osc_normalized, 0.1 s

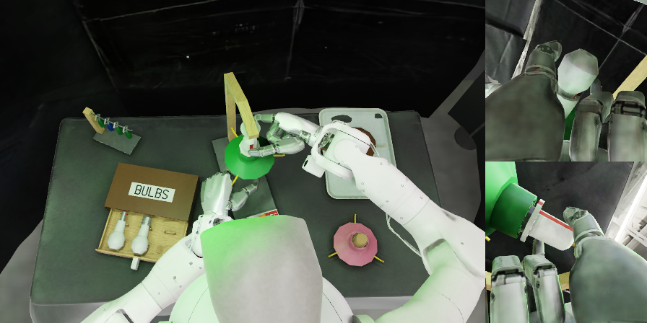R 460 3 326, -28 91 -31, -95 -22 20, 45, tips -53 -67 200, -49 -122 200, -26 -78 97, -6 -80 91, 13 -86 81. L 460 7 155, 62 -66 -42, 78 56 28, 61, tips -53 63 198, -52 135 198, -25 79 97, -4 81 92, 15 86 82. Camera 48 38 1169, 40 -2 -92, -3 -100 0

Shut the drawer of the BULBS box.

[0.000, 0.000, 0.000, 0.000, 0.000, 0.000, 0.00, 0.000, 0.000, 0.000, 0.000, 0.000, 0.000, 0.000, 0.000, 0.000, 0.000, 0.000, 0.000, 0.000, 0.000, 0.000, -0.060, 0.057, 0.019, -0.017, -0.001, 0.000, -0.33, 0.000, 0.000, 0.000, 0.000, 0.000, 0.000, 0.000, 0.000, 0.000, 0.000, 0.000, 0.000, 0.000, 0.000, 0.000]
